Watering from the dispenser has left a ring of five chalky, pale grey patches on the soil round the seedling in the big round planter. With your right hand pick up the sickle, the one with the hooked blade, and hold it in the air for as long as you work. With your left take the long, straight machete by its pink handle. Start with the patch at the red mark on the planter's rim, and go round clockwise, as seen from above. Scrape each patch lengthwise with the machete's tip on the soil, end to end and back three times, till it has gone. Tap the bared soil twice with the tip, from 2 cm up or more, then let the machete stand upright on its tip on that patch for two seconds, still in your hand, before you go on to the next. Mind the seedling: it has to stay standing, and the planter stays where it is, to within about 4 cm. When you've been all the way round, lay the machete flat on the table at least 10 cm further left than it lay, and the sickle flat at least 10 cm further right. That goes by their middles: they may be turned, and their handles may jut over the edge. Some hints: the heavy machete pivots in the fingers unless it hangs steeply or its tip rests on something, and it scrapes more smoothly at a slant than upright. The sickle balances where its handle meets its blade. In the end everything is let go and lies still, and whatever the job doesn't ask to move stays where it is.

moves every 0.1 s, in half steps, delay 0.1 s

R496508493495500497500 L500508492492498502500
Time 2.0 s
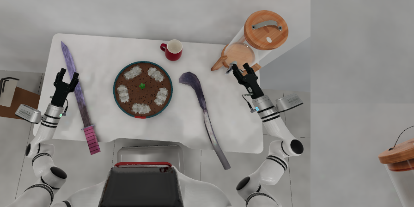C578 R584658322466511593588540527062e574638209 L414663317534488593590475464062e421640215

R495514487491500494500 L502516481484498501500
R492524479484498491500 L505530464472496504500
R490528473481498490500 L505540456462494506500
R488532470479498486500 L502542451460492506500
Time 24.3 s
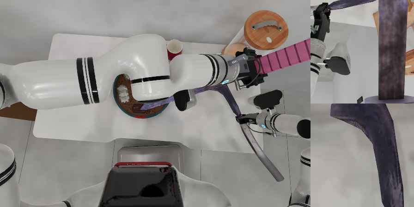C578 R596689274494598520596500529024e600620206 L564601295582551526476489596041e447545263

L481508518e486514509
L539508510
L561506498
L568498492
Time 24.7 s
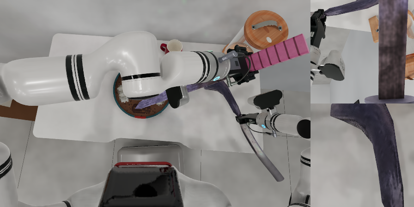C578 R596689274494598520596500529024e600620206 L565602297581551528475488596041e447548264

L571500496
L566502494
L566504494
L569504496
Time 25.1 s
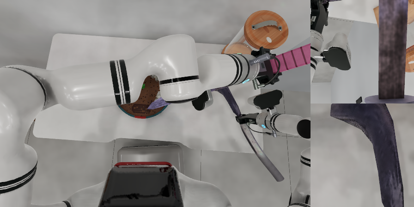C578 R596689274494598520596500529024e600620206 L577602296581551528475488596041e458551263

L564502495
L504506499
L448506505
L426504519
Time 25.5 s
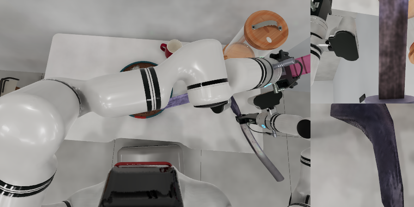C578 R596689274494598520596500529024e600620206 L585601294582550526476488596041e464554262

L421508524
L421504521
L425504522
L423506524e431494510
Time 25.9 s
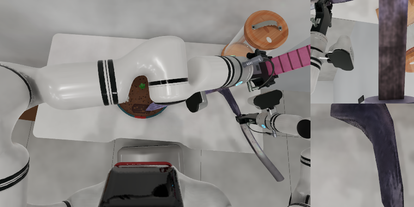C578 R596689274494598520596500529024e600620206 L569601295582551526476489596041e449548264

L421504521e426500509
L423506522
L432474508504500491490
L443438489504504479490
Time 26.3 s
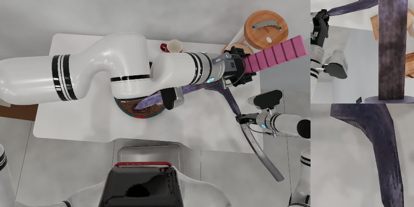C578 R596689274494598520596500529024e600620206 L556600295583549526476489597041e435547265

L442420485505504473490
L438414488504504469490
L427424491506504470490
L416438497503502473490
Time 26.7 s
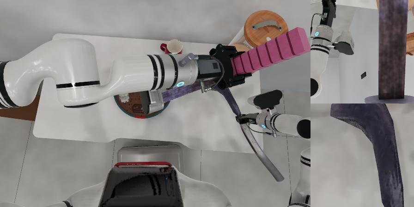C578 R596689274494598520596500529024e600620206 L547586290592532522479491597041e419548262

L415460503502500479490
L416480509494498483490
L430498506496498489490
L433492504495498487490
